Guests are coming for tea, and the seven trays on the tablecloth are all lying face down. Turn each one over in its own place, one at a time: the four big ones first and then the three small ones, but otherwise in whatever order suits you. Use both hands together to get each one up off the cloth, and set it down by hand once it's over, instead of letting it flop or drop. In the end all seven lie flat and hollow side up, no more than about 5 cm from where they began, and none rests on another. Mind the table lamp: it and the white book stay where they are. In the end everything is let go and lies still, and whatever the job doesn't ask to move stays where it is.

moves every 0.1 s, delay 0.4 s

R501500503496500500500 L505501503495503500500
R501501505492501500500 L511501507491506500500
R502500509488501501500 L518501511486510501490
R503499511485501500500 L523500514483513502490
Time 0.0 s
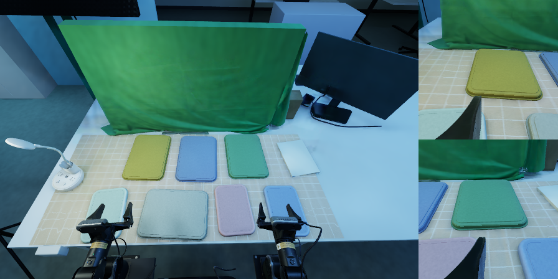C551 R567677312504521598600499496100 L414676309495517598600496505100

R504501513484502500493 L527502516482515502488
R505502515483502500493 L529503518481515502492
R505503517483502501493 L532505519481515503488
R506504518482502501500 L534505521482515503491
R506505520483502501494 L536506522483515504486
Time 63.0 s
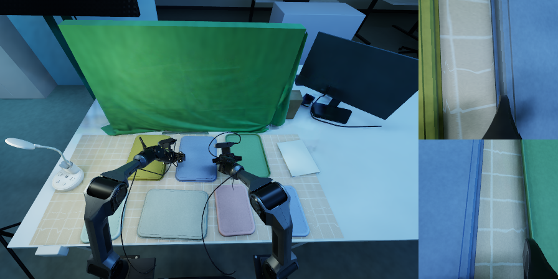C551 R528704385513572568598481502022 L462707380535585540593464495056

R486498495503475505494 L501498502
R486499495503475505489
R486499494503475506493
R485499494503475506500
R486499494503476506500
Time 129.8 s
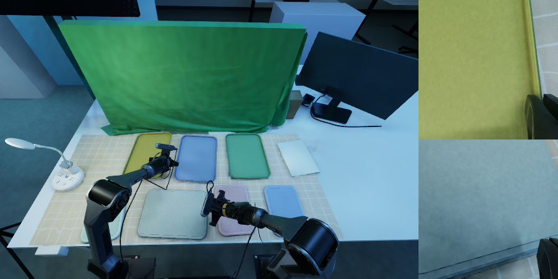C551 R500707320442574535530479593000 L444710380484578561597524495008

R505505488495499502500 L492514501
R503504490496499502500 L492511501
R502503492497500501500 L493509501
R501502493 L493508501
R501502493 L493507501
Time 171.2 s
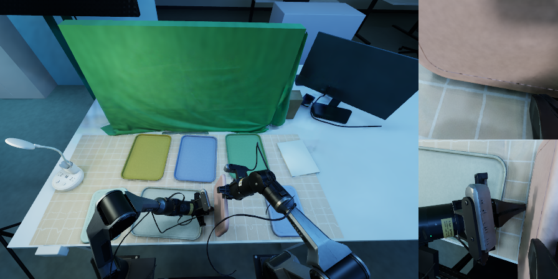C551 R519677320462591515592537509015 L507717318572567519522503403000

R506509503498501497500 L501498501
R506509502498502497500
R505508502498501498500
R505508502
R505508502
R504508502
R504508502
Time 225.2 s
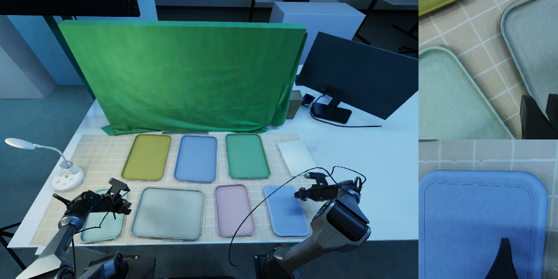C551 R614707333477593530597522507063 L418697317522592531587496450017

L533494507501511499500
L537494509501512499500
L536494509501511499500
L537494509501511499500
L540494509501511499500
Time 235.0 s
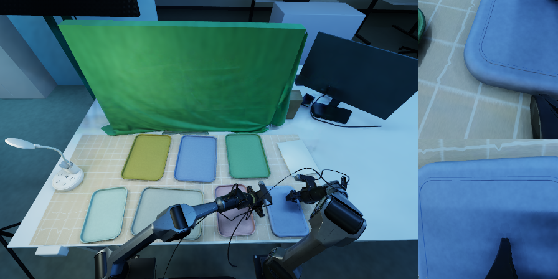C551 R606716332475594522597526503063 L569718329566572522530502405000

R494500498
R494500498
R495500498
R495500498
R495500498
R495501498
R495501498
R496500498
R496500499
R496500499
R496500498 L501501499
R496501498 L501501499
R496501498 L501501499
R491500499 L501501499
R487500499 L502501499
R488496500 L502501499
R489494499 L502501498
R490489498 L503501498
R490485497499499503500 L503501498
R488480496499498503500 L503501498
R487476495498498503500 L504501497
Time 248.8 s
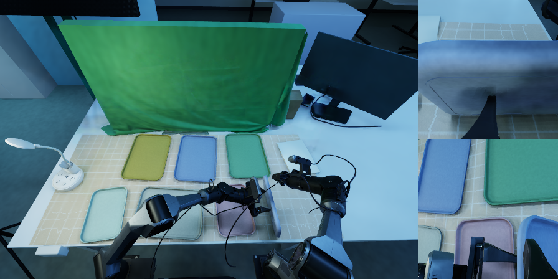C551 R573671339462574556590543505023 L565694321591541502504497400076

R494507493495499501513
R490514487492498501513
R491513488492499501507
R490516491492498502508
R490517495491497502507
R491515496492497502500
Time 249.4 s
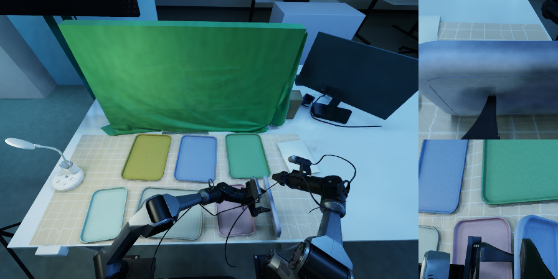C551 R573673338462576554591542505035 L565694321591541502504497400076

R490513496494499502500
R489509497497500501500
R488508497
R492506498
R493505498499501501492
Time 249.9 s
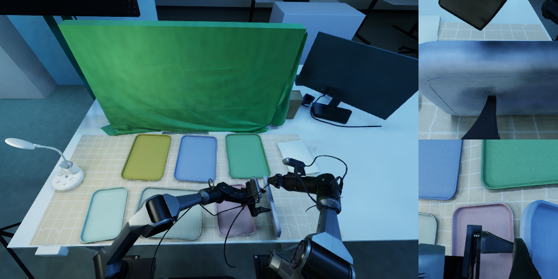C551 R570677336460580545590543504041 L565694321591541502504497400076

R493506498499501501492
R492507497
R492507497
R494505498
R495502499
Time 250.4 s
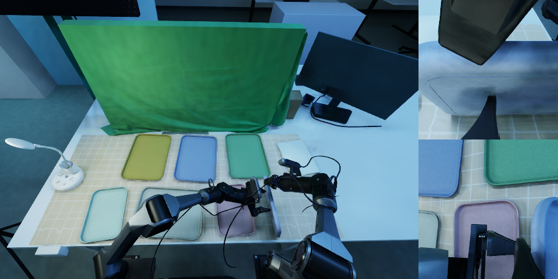C551 R567680336460580544590543504035 L565694321591541502504497400076

R496501499
R496500499
R497500498
R497500498500501502465
R497500499500501502465
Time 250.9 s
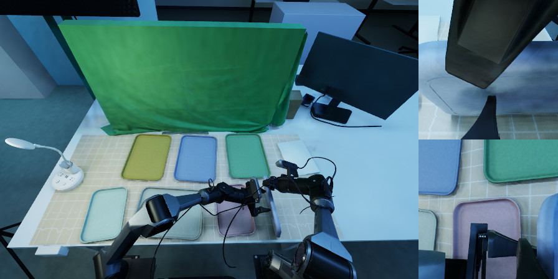C551 R566682336460581543590543504034 L565694321591541502504497400076

R498499500500500501481
R499500500500500500492
R500499500501500500494
R500499500501500500494
R500499500501500500494
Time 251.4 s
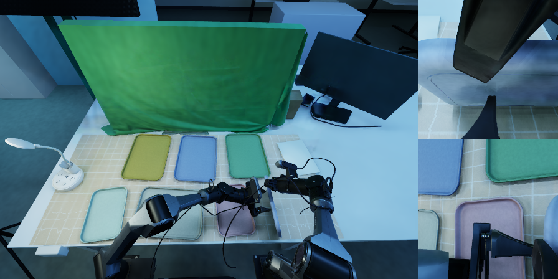C551 R565682335459580543590544503007 L565694321591541502504497400076

hold
hold
hold
hold
R500492500 L501500500
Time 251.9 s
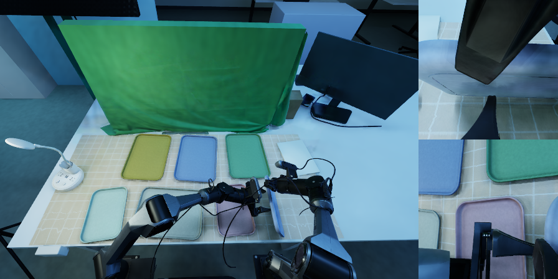C551 R565682335459580544590544503007 L565694321591541502504497400076

R500484500 L502500500
R504492502500501495494 L487500500
R508504502499501490494 L472500500500501502500
R508508501499500490494 L474500500
R510512502499501488494 L471492500500498504500
R511515501499501486494 L466487499499494507500
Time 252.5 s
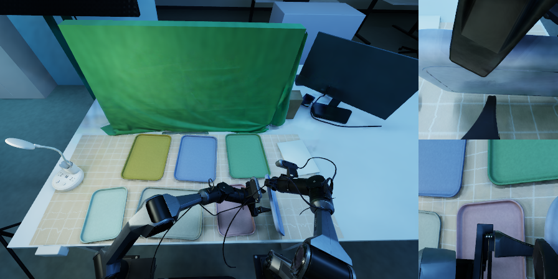C551 R565679336460580546590543503007 L564694321591541502504496400076

R512517501499501485494 L463485496499493509500
R513517502500501484494 L460486497499491511500
R514517503500501483494 L459488495499490512500
R514516503500501484494 L460490495499489512500
R514518503500502483494 L460490494500489512500
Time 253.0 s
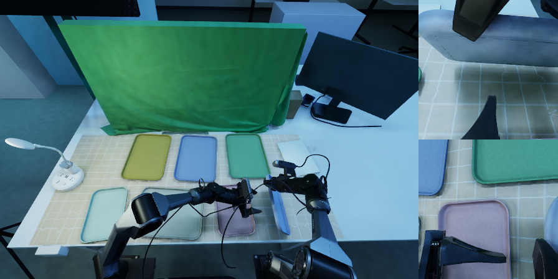C551 R568684336473585545596528504007 L551690319588547504507495400076

R515521503500502482494 L458490494500489513500
R514521503501501483494 L460491496500489512500
R512524504501501483494 L460492496500489512500
R509527504500500483494 L459492495500488512500
R507526504500501484494 L461494494499490511500
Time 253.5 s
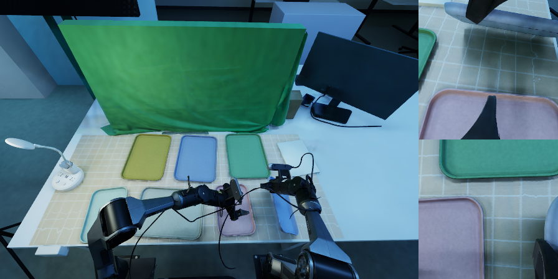C551 R572691337493589545600507503007 L535685314578561512520493402076

R506529504500501489494 L463495494499491511500
R504531503501500493494 L467497494499492510500
R502531502500500496494 L471497495500493508500
R501530500 L476498496500494507500
R500529497497501499494 L481498497500495505500
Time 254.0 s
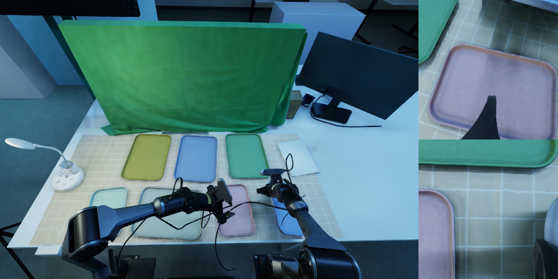C551 R574701338512588545599485502007 L519681312565573521534496406076

R500524494497502499494 L487499498501497503500
R500522493496502500494 L489500499501498503500
R501520492496502500494 L490500499501498503500
R501520492496502501495 L490500499501498503500
R501519492496503501495 L490499498501498503500
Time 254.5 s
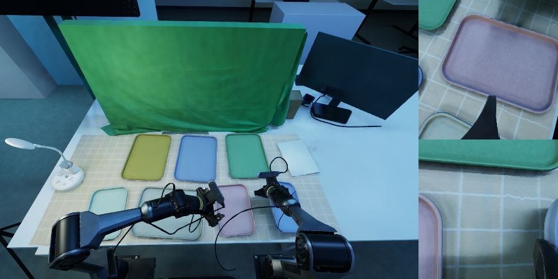C551 R575708340515586549598480504006 L510679309555580524542498409076

R501516495497502500500 L491499498501498502500
R502513498 L491499499501498502500
R501512497 L493500500
R500510496 L496500500
R499508496 L498500500
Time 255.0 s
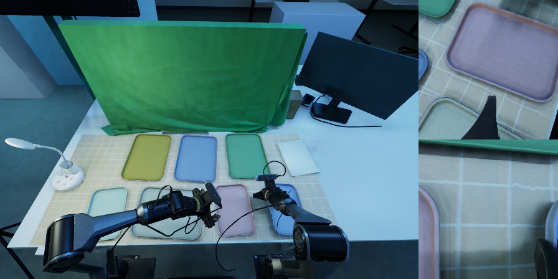C551 R575713339516587547598481502004 L506679308551582525545499411076

R499508496
R499508496
R499508496
R499507496
R499506496
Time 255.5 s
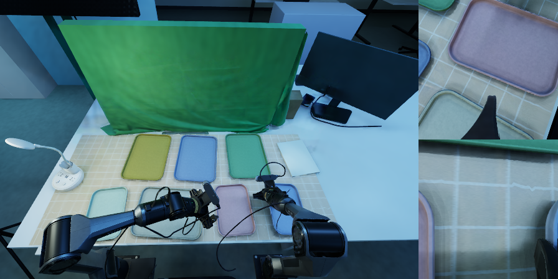C551 R575715339517586547598480502004 L505679308550583526546500411076

R499504497
R499504497
R499503498
R499502498
R500502498
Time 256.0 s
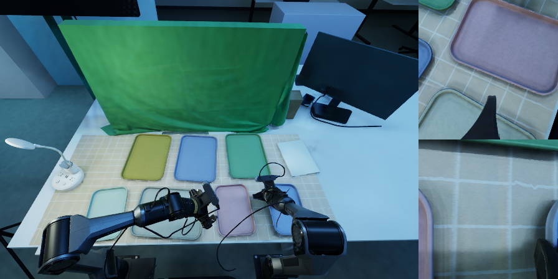C551 R575716339517587547598479503004 L504679308549583526546501411076

R500501498
hold
hold
R500500500500501501521
R500500500500501501521
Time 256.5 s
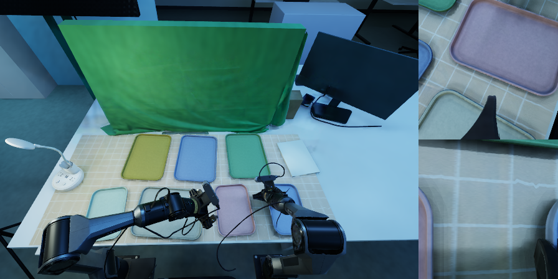C551 R575716339517587546598479504004 L504679308550583527546501411076

R501497502501499499514
R502493507502497497500
R502493507502496497500
R502493506502496497500
R502494506502496497500
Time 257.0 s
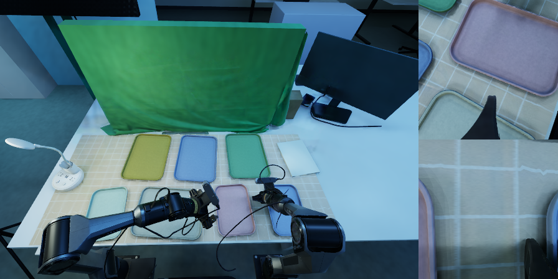C551 R575718336516589543599483499023 L504679308550583527546501411076

R500479511507497497500
R498466515512499497500
R498458515515500497500
R499458513515501498500
R504458507509502498500
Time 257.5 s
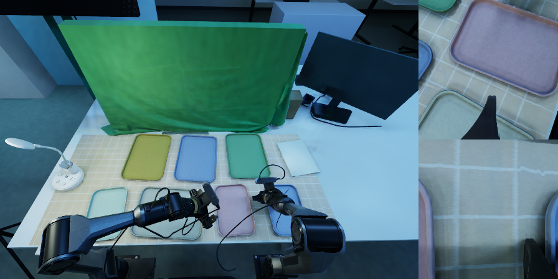C551 R575717337516588545598481502024 L504679308550583527546501411076

R503466501502502499500
R502461497496501500500
R501455492491501501500
R501448489488500503500
R500456487487500503500
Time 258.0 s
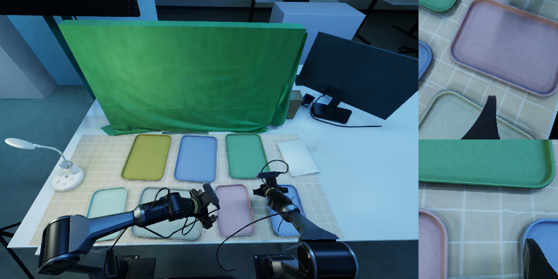C551 R574700342517578560598478500024 L504679308550583527546501411076

R500464488489500503500
R500480490492501502500
R500491494496501502500
R500497497
R500497499
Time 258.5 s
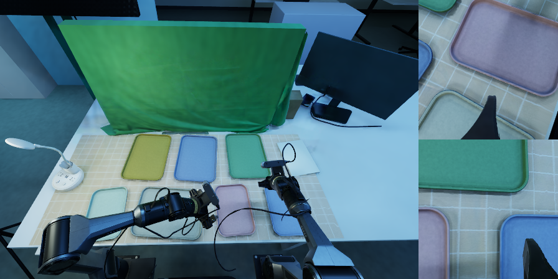C551 R575682340517586549598479503024 L504679308550583527546501411076

R499497499
R500497499
R500498499
R500498500
hold
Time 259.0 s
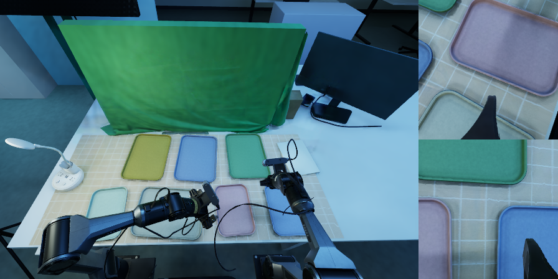C551 R575680338517588545598480503024 L504679308550583527546501411076

hold
hold
hold
hold
hold
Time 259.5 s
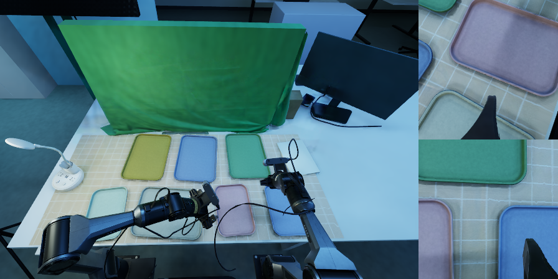C551 R575680338516588545598481502024 L504679308550583527546501411076

hold
hold
hold
hold
hold
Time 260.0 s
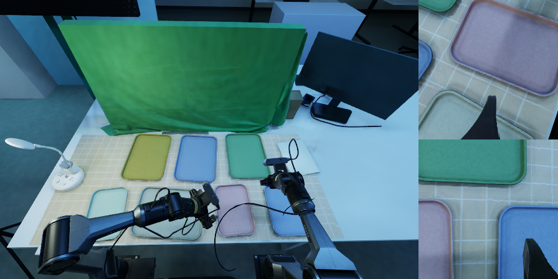C551 R575680338516588546598481502024 L504679308550583527546501411076

hold
hold
hold
